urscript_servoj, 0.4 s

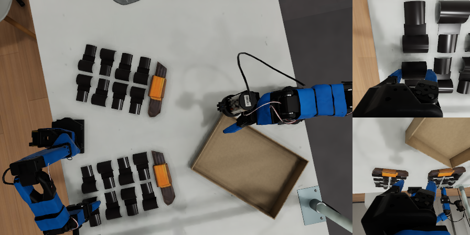R joints 5 -49 41 59 91, 0 -112 130, 3 63 -78, -100 7 2, 49. L joints 80 6 21 61 94, -198 291 29, -4 0 -100, 6 -100 0, 41. Camera 1 4 710, 2 0 -100, -14 -99 -1
servoj([0.0927, -0.8466, 0.7105, 1.0261, 1.5834]) # right
rq_move(145) # right
servoj([1.3911, 0.0994, 0.3668, 1.0612, 1.6347]) # left
rq_move(163) # left

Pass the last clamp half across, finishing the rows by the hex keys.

rq_move(146) # right
servoj([1.4047, 0.1465, 0.4039, 0.9775, 1.6428]) # left
rq_move(135) # left
